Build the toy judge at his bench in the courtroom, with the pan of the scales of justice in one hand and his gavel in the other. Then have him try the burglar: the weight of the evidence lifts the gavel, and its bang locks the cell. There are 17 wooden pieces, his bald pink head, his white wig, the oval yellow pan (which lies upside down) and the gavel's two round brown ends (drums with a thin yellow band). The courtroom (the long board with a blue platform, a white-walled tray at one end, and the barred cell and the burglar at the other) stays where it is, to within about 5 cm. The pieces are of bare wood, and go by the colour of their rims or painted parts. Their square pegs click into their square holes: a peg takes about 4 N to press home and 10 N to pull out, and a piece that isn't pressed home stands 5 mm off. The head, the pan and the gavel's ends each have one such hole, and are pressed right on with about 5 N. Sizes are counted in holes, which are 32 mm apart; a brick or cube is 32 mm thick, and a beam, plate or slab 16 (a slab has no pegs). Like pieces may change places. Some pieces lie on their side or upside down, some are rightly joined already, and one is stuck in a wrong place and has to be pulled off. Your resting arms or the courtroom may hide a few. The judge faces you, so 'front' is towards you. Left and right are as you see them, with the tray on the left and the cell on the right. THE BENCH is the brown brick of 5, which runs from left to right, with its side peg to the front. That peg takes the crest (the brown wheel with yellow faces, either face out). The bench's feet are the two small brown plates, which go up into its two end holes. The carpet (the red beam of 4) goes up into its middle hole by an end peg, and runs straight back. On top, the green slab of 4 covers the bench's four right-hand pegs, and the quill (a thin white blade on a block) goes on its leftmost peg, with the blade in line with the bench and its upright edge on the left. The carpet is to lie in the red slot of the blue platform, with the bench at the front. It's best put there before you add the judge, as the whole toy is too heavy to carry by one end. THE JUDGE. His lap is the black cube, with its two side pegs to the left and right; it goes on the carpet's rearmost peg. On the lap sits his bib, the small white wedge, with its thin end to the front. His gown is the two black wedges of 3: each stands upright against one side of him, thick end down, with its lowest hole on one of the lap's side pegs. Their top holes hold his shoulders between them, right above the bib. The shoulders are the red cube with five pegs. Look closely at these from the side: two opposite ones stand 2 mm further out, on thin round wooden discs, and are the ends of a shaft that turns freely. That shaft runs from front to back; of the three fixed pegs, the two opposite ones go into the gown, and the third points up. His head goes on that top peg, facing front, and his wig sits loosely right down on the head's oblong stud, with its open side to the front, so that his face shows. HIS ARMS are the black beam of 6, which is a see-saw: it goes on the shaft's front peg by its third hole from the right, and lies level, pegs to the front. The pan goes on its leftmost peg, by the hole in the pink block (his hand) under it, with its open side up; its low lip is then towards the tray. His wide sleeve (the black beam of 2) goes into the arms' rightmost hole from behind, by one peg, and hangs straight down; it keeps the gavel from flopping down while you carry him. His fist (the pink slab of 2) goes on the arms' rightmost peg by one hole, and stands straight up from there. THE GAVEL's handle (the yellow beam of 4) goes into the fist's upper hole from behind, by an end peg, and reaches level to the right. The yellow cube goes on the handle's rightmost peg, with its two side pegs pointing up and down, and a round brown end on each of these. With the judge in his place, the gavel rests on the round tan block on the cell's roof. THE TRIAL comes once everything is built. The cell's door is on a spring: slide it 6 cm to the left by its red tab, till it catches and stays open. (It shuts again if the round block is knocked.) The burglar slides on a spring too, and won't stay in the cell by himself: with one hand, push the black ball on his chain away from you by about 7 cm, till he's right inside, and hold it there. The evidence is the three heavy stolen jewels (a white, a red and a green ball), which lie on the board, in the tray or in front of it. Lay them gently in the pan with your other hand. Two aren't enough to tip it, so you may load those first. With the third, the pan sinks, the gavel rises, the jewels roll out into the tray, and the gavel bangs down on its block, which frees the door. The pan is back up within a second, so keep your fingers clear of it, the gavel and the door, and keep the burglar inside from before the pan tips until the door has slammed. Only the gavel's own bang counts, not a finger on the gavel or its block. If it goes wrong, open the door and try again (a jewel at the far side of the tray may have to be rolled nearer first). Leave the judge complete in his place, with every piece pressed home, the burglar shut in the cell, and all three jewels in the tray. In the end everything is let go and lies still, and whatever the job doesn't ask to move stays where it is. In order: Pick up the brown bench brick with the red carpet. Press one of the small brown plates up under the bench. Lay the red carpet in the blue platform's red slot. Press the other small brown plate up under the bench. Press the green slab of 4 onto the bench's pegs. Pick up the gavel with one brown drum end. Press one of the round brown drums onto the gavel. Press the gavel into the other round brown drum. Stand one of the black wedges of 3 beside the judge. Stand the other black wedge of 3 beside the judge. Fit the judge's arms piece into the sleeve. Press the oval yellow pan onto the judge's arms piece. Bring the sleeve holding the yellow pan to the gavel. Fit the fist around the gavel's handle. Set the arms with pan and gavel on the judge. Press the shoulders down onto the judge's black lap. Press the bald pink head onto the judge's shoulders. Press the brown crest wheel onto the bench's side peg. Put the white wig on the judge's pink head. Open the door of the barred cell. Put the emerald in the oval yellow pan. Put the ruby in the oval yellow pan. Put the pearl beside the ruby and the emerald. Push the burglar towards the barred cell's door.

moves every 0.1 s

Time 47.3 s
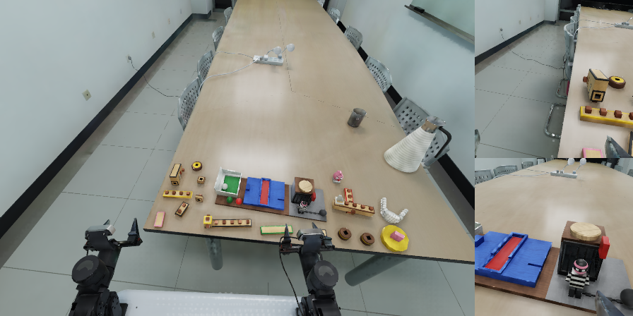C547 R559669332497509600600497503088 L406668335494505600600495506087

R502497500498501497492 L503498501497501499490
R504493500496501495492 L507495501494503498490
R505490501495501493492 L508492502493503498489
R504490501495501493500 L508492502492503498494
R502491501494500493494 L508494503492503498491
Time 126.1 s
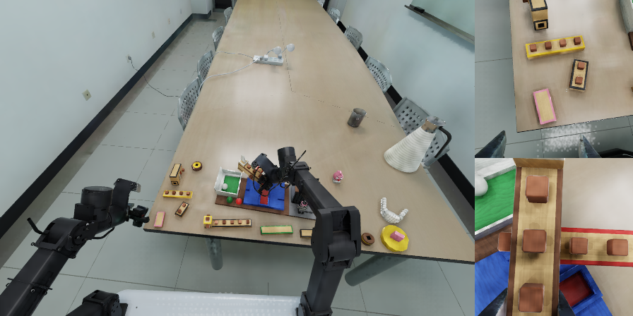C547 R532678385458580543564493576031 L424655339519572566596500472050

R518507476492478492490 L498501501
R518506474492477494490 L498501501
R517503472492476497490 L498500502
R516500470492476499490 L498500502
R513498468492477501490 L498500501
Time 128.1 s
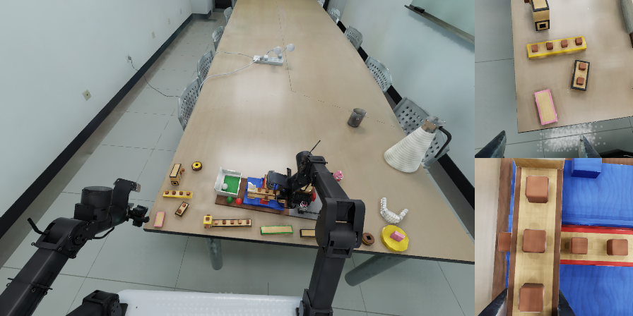C547 R546686371454588512517496598031 L424655340519572567596500473050

R495500492496500504490
R494501491495500504490
R494501491495500504490
R494501491495500504490
R495501491495500504490
R494501491495500504490
R495500494497500503490
R496500495497500503490
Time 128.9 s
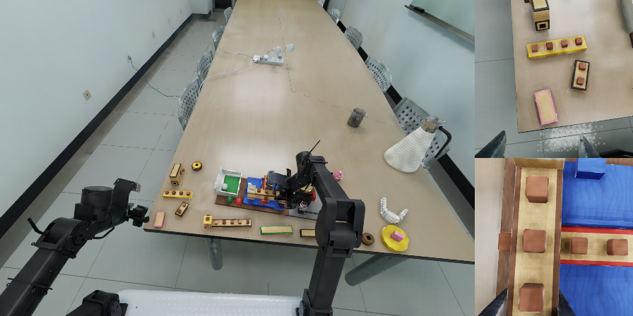C547 R545686371453588510517498599031 L424655340519572567596500473050

R496500495497500503490
R496500495497500503490
R496500495497500503490
R496500495497500503490
R496500495498500503490
R496500495498500503490
R497500496498500502490
R498500496
R498500496
R498500496
R498500496
R498500496
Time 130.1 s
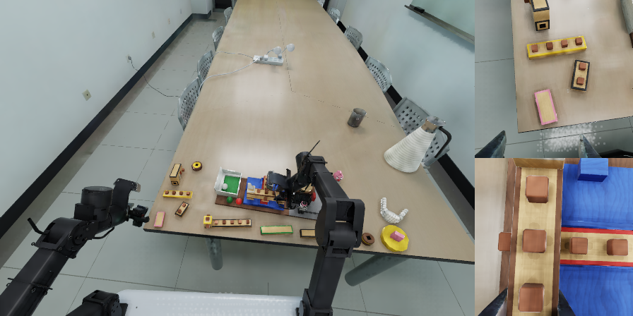C547 R545686370452587509517499599031 L424655340519572567596500473050

R498500497
R499500498
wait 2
R499500499
R498501497
R498502498
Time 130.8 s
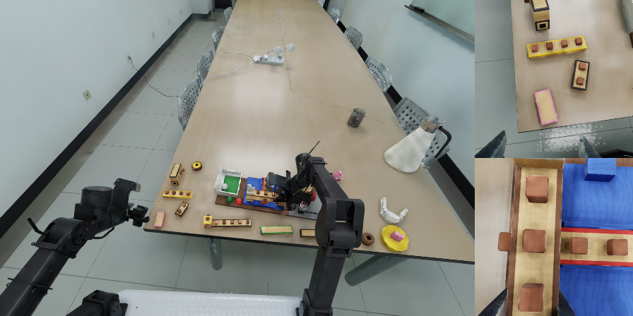C547 R544687369451587507517501599031 L424655340519572567596500473050

R498501500
R498500502
R498500501
R499500501
R501500501
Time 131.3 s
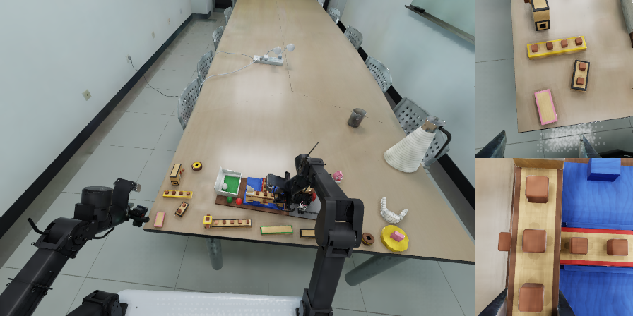C547 R544688368451587507516501599031 L424655340519572567596500473050

R500500501
R498500501
R500500501
hold
R501499502
R500500502
R500500503
R500500504
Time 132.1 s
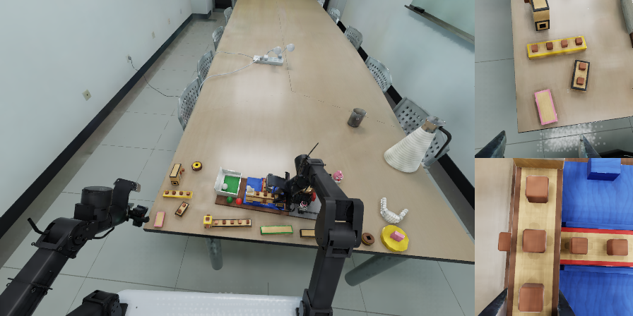C547 R544688369451587508517500599031 L424655340519572567596500473050

R500500504
R500500504
R500501502
hold
R500503501
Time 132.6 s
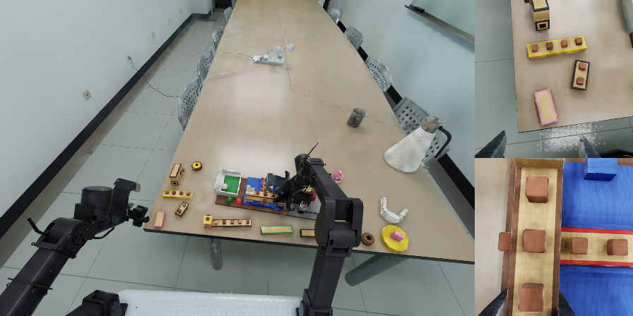C547 R544688369451587508517500599031 L424655340519572567596500473050

R500504501
R500505500
R500505501
R500503501
hold
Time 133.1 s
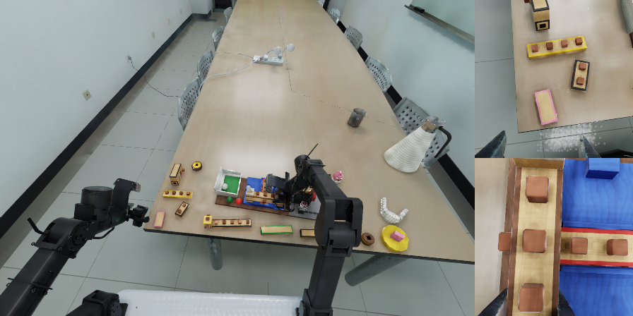C547 R544689369451587508517500599031 L424655340519572567596500473050

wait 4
R500501500500500500522
R500500500500500500522
R500500500500500500518
R502501499
R508492498
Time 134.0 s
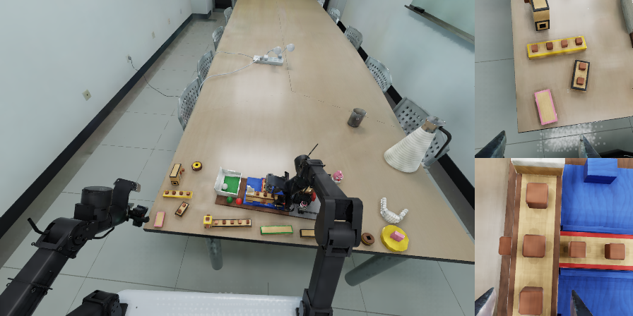C547 R543689369450586509517500599051 L424655340519572567596500473050

R513483497
R519473495499500498505
R521467493499500498505
R517471480499497494506
R512479467498494491500
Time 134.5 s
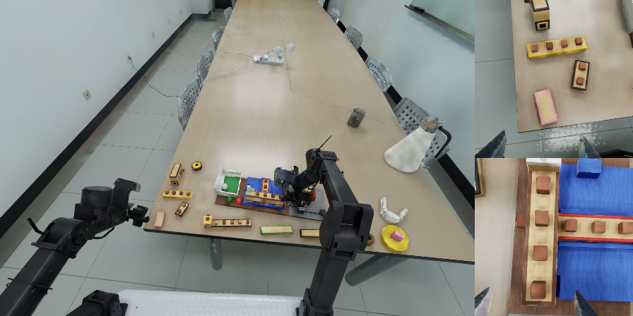C547 R550677366451587509516499599058 L424655340519572567596500473050

R508489471498494491500
R505501470498494489500
R502510465498493487500
R501511462499492486500
R504512466500492487500
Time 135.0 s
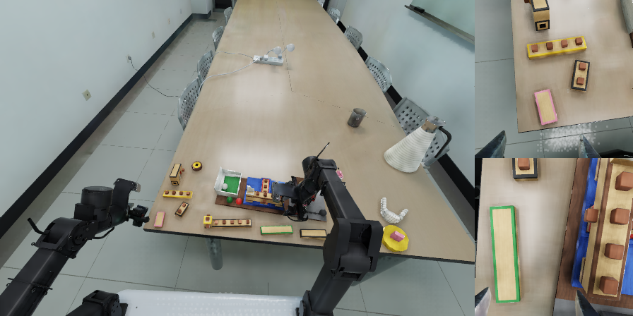C547 R549677350462593502505500600059 L424655340519572567596500473050

R506513469500493488500
R506512474500493489500
R505507484500496491500
R504510492500497493500
R503513494500498495500
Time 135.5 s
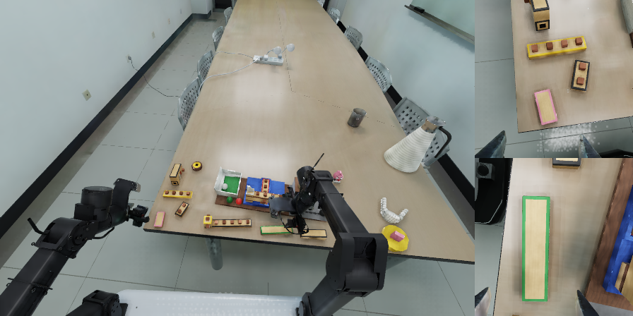C547 R549682342470595499498500600059 L424655340519572567596500473050

R503514495500499495500
R504511496500499495500
R504508497500499495500
R504507498500500496500
R504507499500500496500
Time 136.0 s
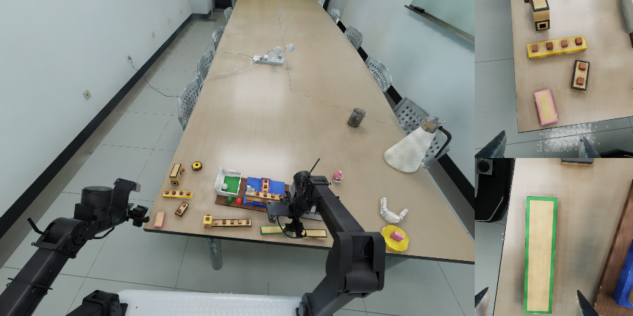C547 R548686340472596499496500600059 L424655340519572567596500473050

R504508499500501496500
R504509499500501496500
R504507499500500496500
R505504499500500496500
R505502499499500496500
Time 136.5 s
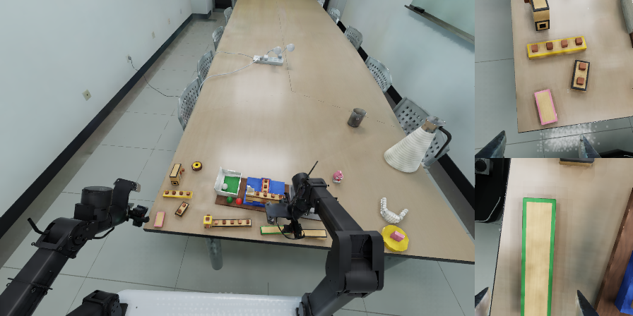C547 R547689340472596500496499600059 L424655340519572567596500473050

R506502498499500496500
R506502498499500497500
R506502498499500497500
R505502498499500497500
R505502498499500497500
R505502498499500497500
R505502498499500497500
R505502498499500497500
R505502498499500497500
R504502498499500497500
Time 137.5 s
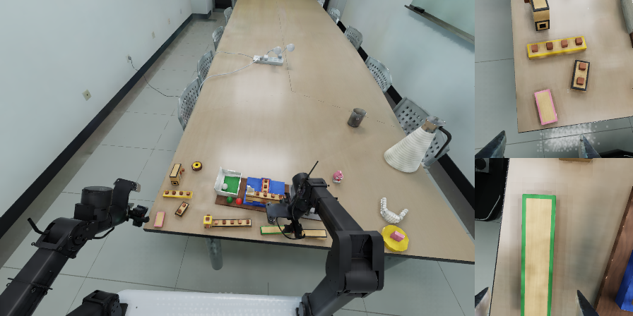C547 R548689340473596500497499600059 L424655340519572567596500473050

R503501498
R501501498
hold
hold
hold
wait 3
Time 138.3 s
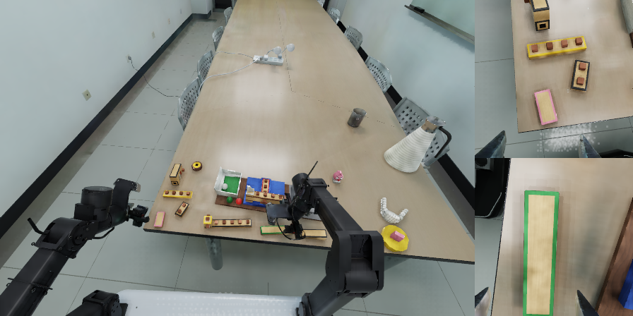C547 R549689340474597499497500600059 L424655340519572567596500473050

hold
R498508500
R495517500
R496514501
R496512503
R496513504
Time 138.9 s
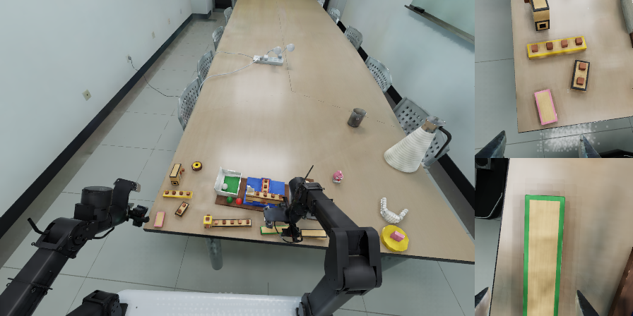C547 R547695339474597498496501600059 L424655340519572567596500473050

R496513503
R497511503
R498508503
R498508503
R498507502
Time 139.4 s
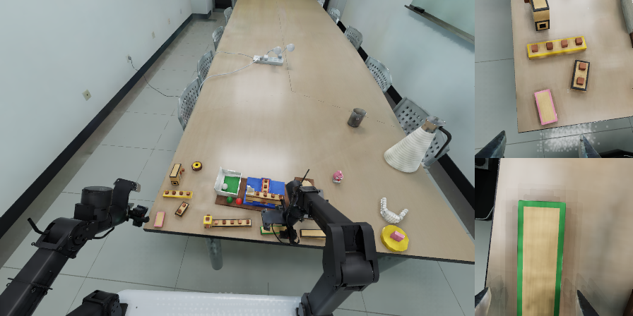C547 R546700339474597498496501600059 L424655340519572567596500473050

R498507502
R498507502
R499506503
R499504502
R500502502
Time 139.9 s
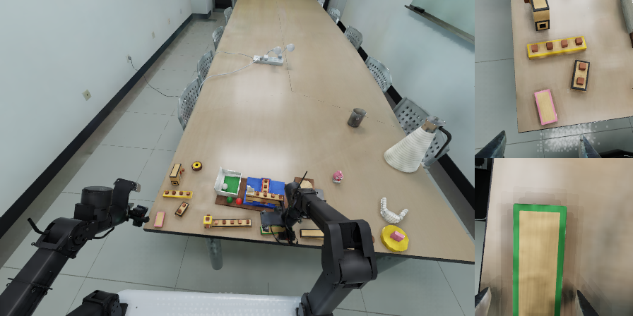C547 R545702339475597498496501600059 L424655340519572567596500473050

R500501502
R500500502
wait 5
R500500501500500500460
R500500501500500500460
R500500501500500500460
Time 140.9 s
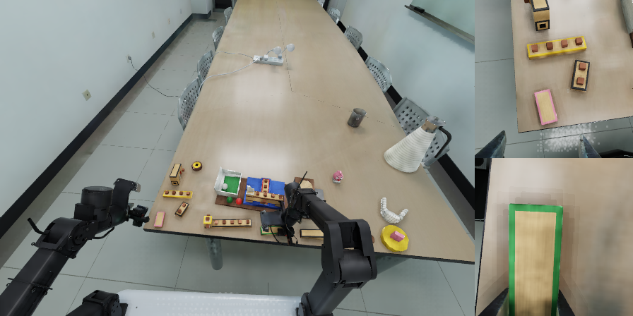C547 R545702339475597498496501600031 L424655340519572567596500473050

R500500501500500500470
R500500501500500500470
R500500501500500500470
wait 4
R500490501
R500480501
R499464501
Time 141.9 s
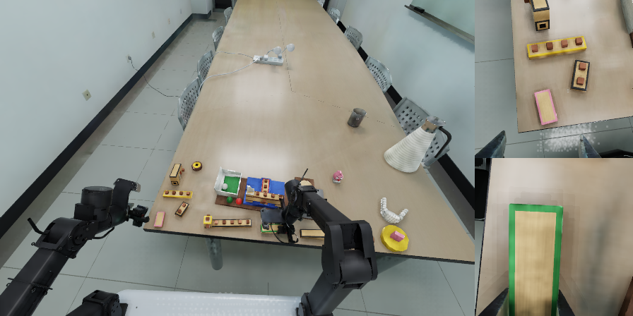C547 R545698341475597499496500600031 L424655340519572567596500473050

R499454501
R496454517499504500490
R494459531499507500490
R491464541498509500490
R490466541497510500490
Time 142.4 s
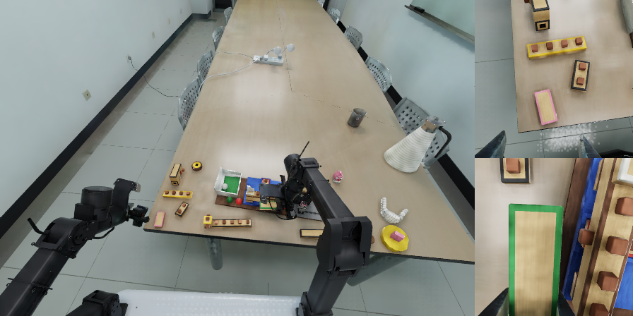C547 R543679354475597503503498600031 L424655340519572567596500473050

R490473535497509501490
R492481526498508501490
R493486519498507500490
R495490511498505500490
R497502505498503500490
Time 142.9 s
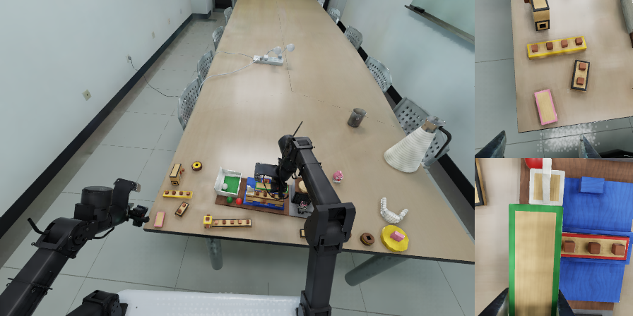C547 R539671369475597505515499599031 L424655340519572567596500473050

R499510501
R499513502
R499510503500501500490
R499506502
R499505500
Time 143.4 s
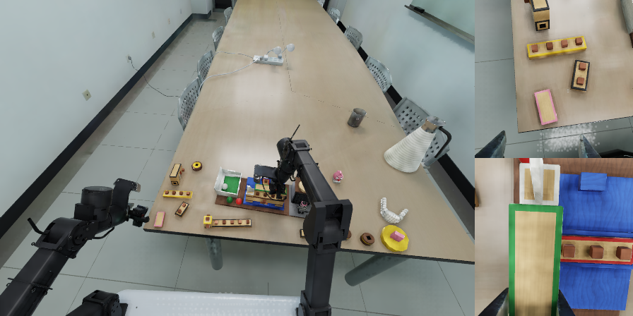C547 R539676370475597504517501599031 L424655340519572567596500473050

R499506499
R499506499
R499505500
R500504499
hold
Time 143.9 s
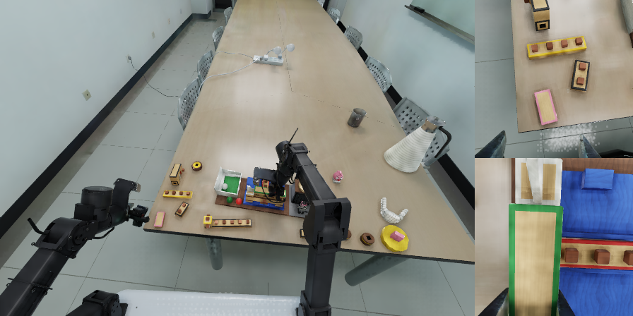C547 R539680370475597503517501599031 L424655340519572567596500473050

hold
R500496500
R500496499
R500497499
R500497499
R500497499
R500496499
R500497499
R500498500
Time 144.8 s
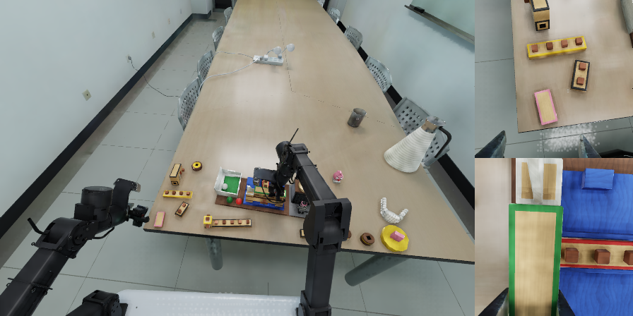C547 R539679370475597504517501599031 L424655340519572567596500473050

R500498500
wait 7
R500501499
R501502498
R501503499
R501504500
R500504501
R500504501
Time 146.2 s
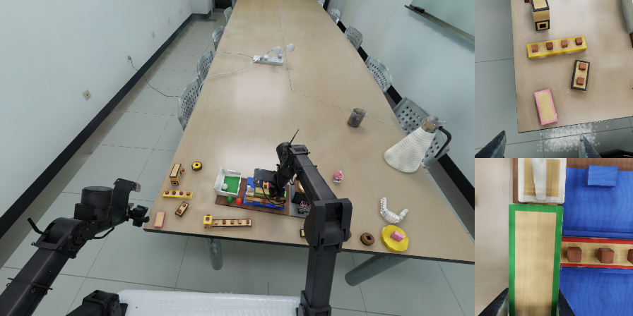C547 R539680370475597503517501599031 L424655340519572567596500473050

R500503501
R500504500
R500504500
R500504501
R499503501
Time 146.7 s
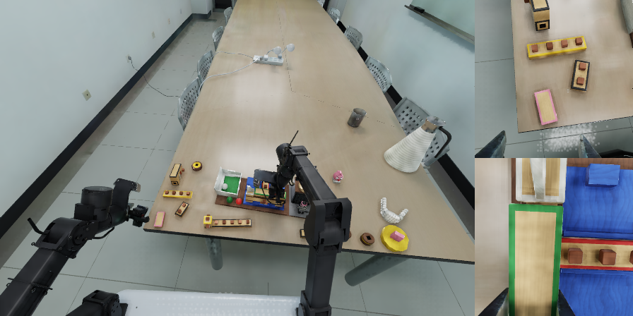C547 R539682370475597503517501599031 L424655340519572567596500473050

R498502501
R499502499
R499502497
R501502498
R503503500
